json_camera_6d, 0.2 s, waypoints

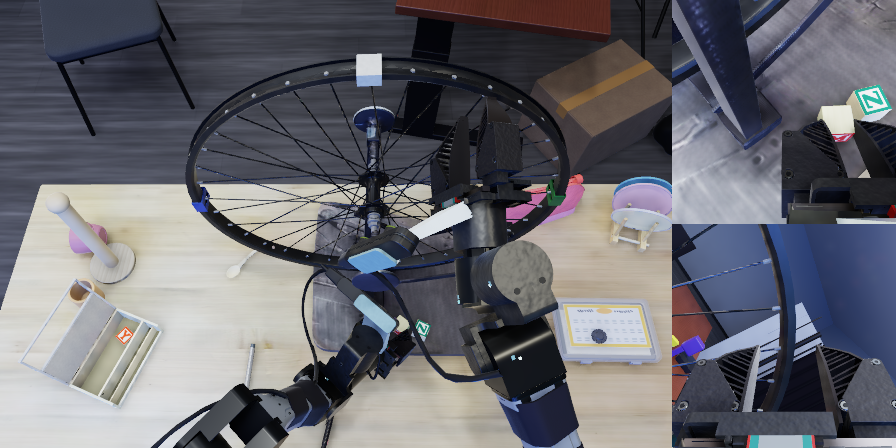R 153 -121 621, -2 -98 19, 32 -19 -93, 56. L 128 204 1102, 59 -31 75, 74 58 -34, 29. Camera 1117, -3 -48 -88
{"right": {"position": [0.153, -0.121, 0.621], "rotation": [-0.947, -0.040, -0.320, 0.321, -0.192, -0.927], "gripper": 0.056}, "left": {"position": [0.128, 0.204, 1.102], "rotation": [0.329, -0.753, -0.571, 0.736, 0.583, -0.344], "gripper": 0.029}}

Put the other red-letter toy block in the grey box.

{"right": {"position": [0.154, -0.121, 0.621], "rotation": [-0.947, -0.036, -0.320, 0.321, -0.192, -0.928], "gripper": 0.056}, "left": {"position": [0.128, 0.204, 1.102], "rotation": [0.328, -0.753, -0.570, 0.741, 0.579, -0.339], "gripper": 0.023}}
